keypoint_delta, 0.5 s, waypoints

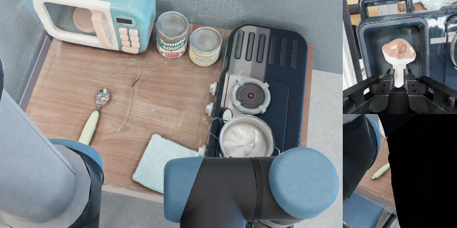R 146 713 92, 0 100 0, 30 0 96, 14. Camera 758, 0 93 37, 100 0 0

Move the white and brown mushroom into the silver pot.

R501412514504499513496499487
